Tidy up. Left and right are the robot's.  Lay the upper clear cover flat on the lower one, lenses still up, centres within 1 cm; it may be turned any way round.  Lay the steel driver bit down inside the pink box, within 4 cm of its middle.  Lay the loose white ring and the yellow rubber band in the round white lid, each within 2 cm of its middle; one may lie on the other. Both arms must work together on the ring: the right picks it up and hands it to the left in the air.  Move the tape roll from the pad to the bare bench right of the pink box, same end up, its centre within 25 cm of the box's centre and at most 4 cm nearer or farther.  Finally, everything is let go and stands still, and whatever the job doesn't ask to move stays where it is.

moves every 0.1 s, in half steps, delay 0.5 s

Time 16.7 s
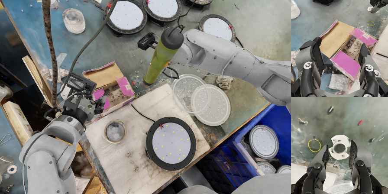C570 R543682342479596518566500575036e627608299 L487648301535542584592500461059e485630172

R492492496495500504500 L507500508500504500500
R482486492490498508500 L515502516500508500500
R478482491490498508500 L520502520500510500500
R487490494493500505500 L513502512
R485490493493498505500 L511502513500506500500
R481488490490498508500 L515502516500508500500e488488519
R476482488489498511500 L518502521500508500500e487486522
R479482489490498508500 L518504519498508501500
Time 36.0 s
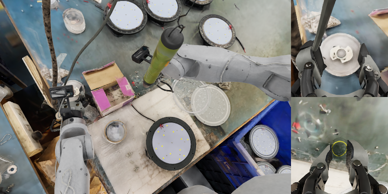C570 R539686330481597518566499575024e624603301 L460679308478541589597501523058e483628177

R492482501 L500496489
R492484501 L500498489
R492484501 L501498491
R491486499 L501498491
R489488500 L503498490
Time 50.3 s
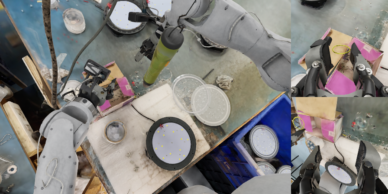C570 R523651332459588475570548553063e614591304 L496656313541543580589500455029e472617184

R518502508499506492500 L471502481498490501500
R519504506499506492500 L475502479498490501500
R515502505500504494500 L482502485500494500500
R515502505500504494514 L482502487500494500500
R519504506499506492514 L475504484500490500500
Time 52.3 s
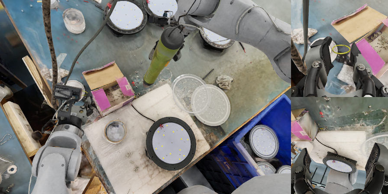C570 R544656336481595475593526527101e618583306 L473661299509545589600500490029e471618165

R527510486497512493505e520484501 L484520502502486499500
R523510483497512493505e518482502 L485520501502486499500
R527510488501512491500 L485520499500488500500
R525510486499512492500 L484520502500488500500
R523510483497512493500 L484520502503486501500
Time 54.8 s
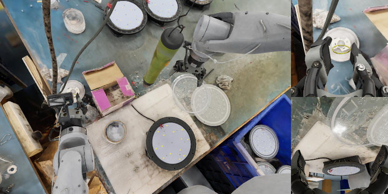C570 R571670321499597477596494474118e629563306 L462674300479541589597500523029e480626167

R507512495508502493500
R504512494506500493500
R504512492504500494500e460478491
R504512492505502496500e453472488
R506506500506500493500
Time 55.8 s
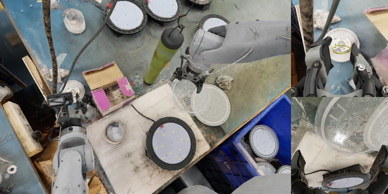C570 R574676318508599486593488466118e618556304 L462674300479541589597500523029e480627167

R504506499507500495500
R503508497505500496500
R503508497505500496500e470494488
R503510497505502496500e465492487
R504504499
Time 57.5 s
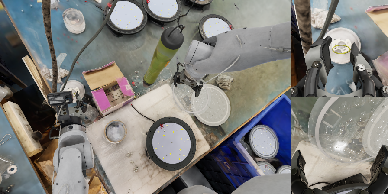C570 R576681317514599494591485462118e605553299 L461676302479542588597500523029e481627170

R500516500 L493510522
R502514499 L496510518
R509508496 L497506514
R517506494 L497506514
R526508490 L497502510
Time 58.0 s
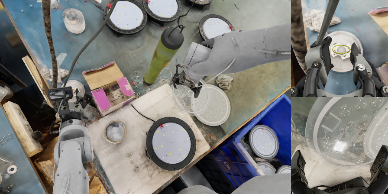C570 R576684317514599495591485462118e603554299 L460679307479542588597500523029e482628175

R528506489 L500498504
R522504492 L501496502
R524504491 L501496502503500501514
R526506490 L501496502503500501510
R529506487 L501500502500500500506
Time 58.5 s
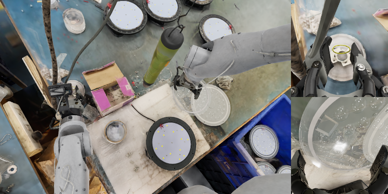C570 R578687316514599495591485462118e603556299 L459682310479542588597500523029e484628180

R527504488
R530502489
R528500489
R526500490 L503492490
R524500491 L504486482
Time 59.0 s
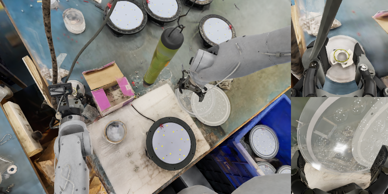C570 R583688314514599495591485462119e606555300 L459681311479541589597500523039e484628180

R524500491 L505486474
R515500494 L504492482
R509500496 L504492482
R507500497 L502488478
R511500496 L501486474500502500500
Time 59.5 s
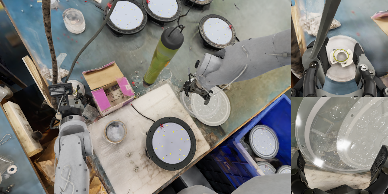C570 R589688311514599494591485462119e609553301 L459681310479541589597500523039e484628180

R511500496 L503486473
R511500496 L504486471
R507500497 L503490480
R504500499 L499490479500504500500
L497488475
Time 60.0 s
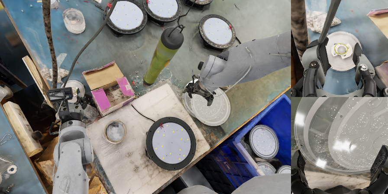C570 R593688310514599494591485462119e611552301 L460677305479541589597500523039e482627173

L496486472500504500500
L500486472499506498500
L498488473499506498500
L498486473500506500500e498492471
L498486473
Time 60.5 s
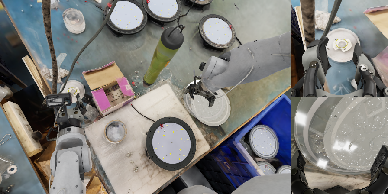C570 R594688309514599494591485462119e611552301 L461673299481540589598500521039e479626166

L496488472498506501500
L496488474498508501500
L494486472500506500500
L496486474500506500500
L496486472500508500500
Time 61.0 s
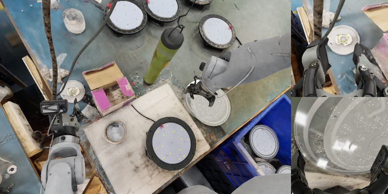C570 R595688309514599494591485462119e612552301 L460669293485540590599500516039e477623159

L496484474500508500500
L494486472500506500500
L496486474500506500500
L495486474500506500500
L495486476500508500500
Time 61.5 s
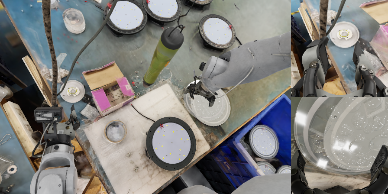C570 R595688309514599494591485462119e612552301 L460666287491541591600500510039e474619153

L495486474500508500500
L496486472500506500500
L496486472500506500500
L496486474499508498500
L495484474500508500500
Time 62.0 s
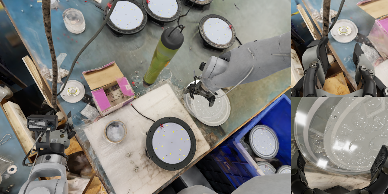C570 R595688309514599494591485462119e612552301 L458662281497541591600500504039e472613147

L495484474500506500500
L496486474500506500500
L496486474500508500500
L496486474498508501500
L496486474498506501500
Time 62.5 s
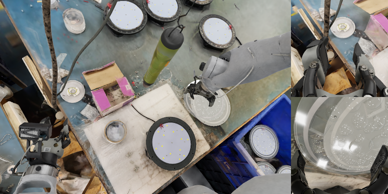C570 R595688309514599494591485462119e612552301 L457659275502541591600500498039e470607143

L498486477500506500500e500482483
L499490479e501486487
L497492480500504500500
L499492481500506500500
L496492484
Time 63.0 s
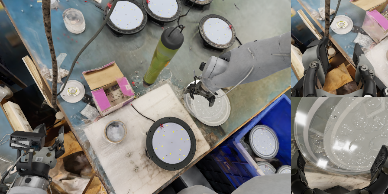C570 R595688309514599494591485462119e612552301 L456654268508541591600500491039e468600138

L496494489500502500500
L500494489499504498500
L500494489
L498496488500502500500
L498496490
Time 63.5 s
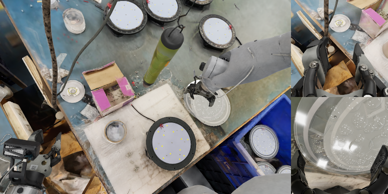C570 R595688309514599494591485462119e612552301 L455652263512541591599500487039e467595135

L501496491500504500500
L501494491
L498496490
L498496490498502501500
L501496491500504500500
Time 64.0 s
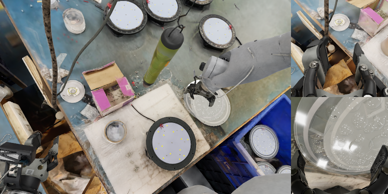C570 R595688309514599494591485462119e612552301 L455650261514540590599500485039e467592134

L501494491
L498496490500502500500
L498496490
L498496490499504498500
L502498493
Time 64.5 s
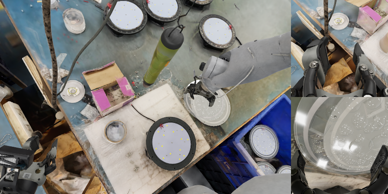C570 R595688309514599494591485462119e612552301 L454649259516541590598500483039e466589134

L497498497
hold
hold
hold
hold
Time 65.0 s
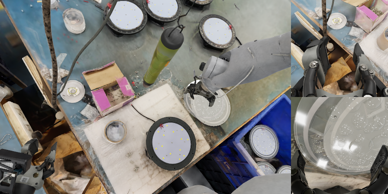C570 R595688309514599494591485462119e612552301 L454648257518541590598499480039e466586133

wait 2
R497500503500506500500
R496500506500512500500
R495500510500512500500
R495500510500512500500
R498500511500508500500
R500500511500506500500
R506500504
R510500498
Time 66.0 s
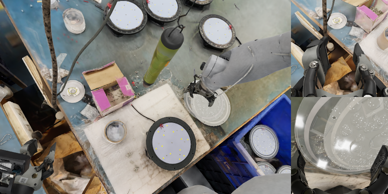C570 R594688309514599494590484458119e612552301 L454648256519541590598499480039e466586133

R512498493
R512498493
R512498493
R511498494
R511498494
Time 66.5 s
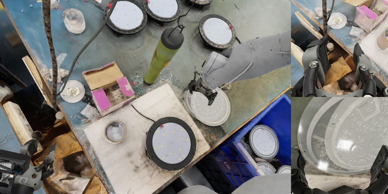C570 R595688311515599492586483453119e613553301 L454648256519541590598499480039e466586133

R509498496
R507498497
R506498498
R505498496
R507498497
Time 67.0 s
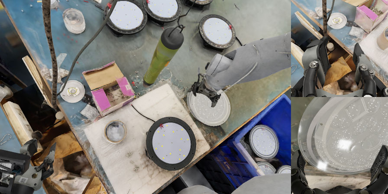C570 R599688309515599492586483453119e615552301 L454648256519541590598499480039e466586133

R507498497
R506498498
R505498496
Re513498501
R504498499e513500501
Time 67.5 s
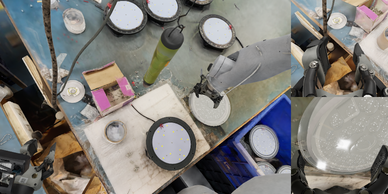C570 R601687308515599492586483453119e616551301 L454648256519541590598499480039e466586133

R503498497
R505498496
R504498499
hold
hold
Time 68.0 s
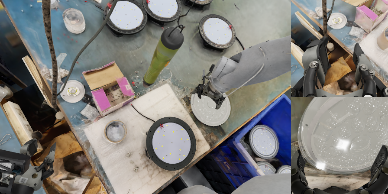C570 R603687307515599492586483453119e618550301 L454648256519541590598499480039e466586133

hold
hold
R495488504
R491478505
R491476505
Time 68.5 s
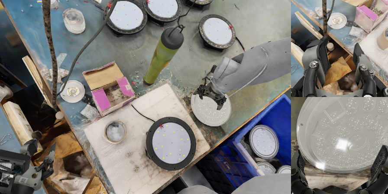C570 R604687306515599492586483452119e619549301 L454648256519541590598499480039e466586133

R491476505500494500500
R489472506498488501500
R489476506498488501500
R493482509497482499495
R495486510495472498495
R496490517497466497492
R497492516497464497494
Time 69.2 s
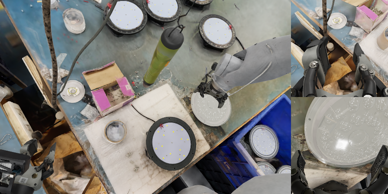C570 R603682307514599492588484455119e620546300 L454648256519541590598499480039e466586133

R499494513495464498491e496502500
R500496513495464498493e496504501
R498498511493464498491
R498498511493464498494
R499498515494464496491
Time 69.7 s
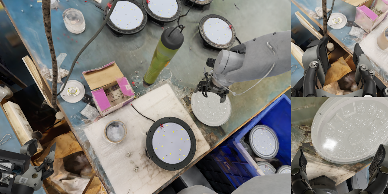C570 R602678310518598493596481477112e618544299 L454648256519541590598499480039e466586133

R501498515496464495494
R500498513495462498491
R500496513495462498494
R501496515494464496491
R500496513494464496493e493502498
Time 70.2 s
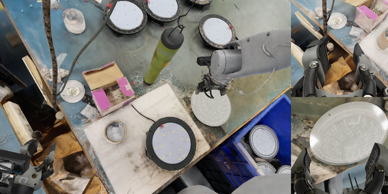C570 R602677313521598494597479508101e616544298 L454648256519541590598499480039e466586133

R501498515495464498491e496502500
R497498510493464498494
R500496513495464498491
R500496513495464498493
R501496515496464495491
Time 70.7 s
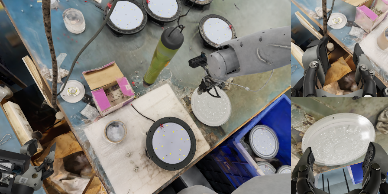C570 R602676316526596497586478545087e610543296 L454648256519541590598499480039e466586133

R499496515496462495494
R499496513495462498491e497500499
R500496513495464498493e503500501
R500496511493466498491
R500496511495464498494
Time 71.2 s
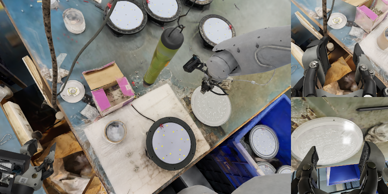C570 R603675319528596501566480572074e607543296 L454648256519541590598499480039e466586133

R501496515495462498491
R500496511494462496493
R500496513494464496491
R500496513495464498494e504498500
R501496515495464498491e509496501
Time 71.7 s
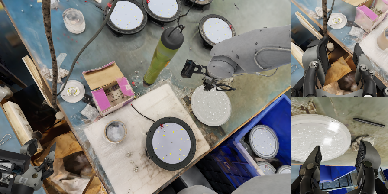C570 R603674323529596506537483591061e606542295 L454648256519541590598499480039e466586133

R499496509493464498493
R498496511495464498491
R500496513495464498494
R500496513495464498491
R502496512495464498493
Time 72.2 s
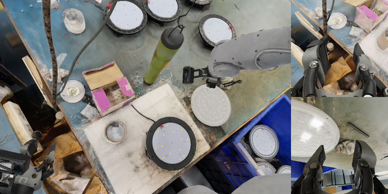C570 R603674326529595512502487599048e604541293 L454648256519541590598499480039e466586133

R500496511494464496491e511496502
R502494510494464496494e514496503
R498498511496466500491
R500502511496468500494
R502506506495480498494
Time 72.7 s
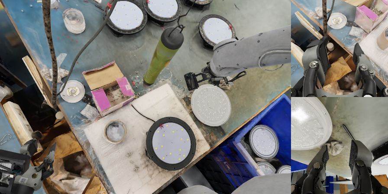C570 R603673330525595516468493595035e604540293 L454648256519541590598499480039e466586133

R503508503497490499500
R502510506500494500500
R501510504500494500500
R500510504499494498500
R500508504
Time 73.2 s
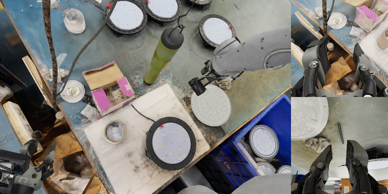C570 R603672332522596519441498581024e606540293 L454648256519541590598499480039e466586133

R501508502e507508506
R501510502e507508508
R500510500498498501500
R498510501
R499510503
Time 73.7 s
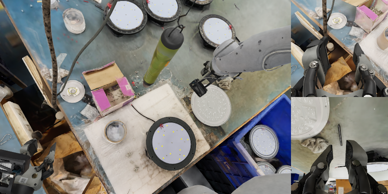C570 R603674333522596519436499577022e605541294 L454648256519541590598499480039e466586133

R501512502
R498508501
hold
hold
hold
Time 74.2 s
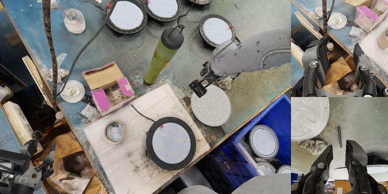C570 R604677333522596519435500576022e606543295 L454648256519541590598499480039e466586133

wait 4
R503512503502498499500
R506522504502496499500
R506520500
R507520502498498501500
R508524504500496500500
R510526505
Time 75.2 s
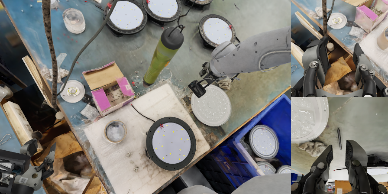C570 R603678333522596519435500576022e606544296 L454648256519541590598499480039e466586133

R509524501
R508522504500498500500
R505518502e510514509
R505514502e512512508
R504512500
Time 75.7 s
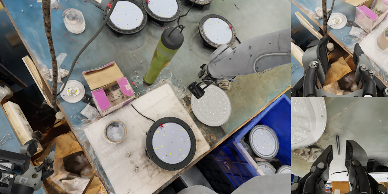C570 R604684335521596520433499574022e605549298 L454648256519541590598499480039e466586133

R504506500
hold
R504502499498500501492
R503502497498500501492
R502502499500500500488
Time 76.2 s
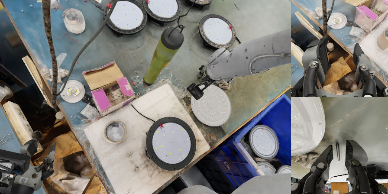C570 R605688335521596521432499573022e606553300 L454648256519541590598499480039e466586133

R500502500500500500490
R499500498500500500492
hold
hold
hold
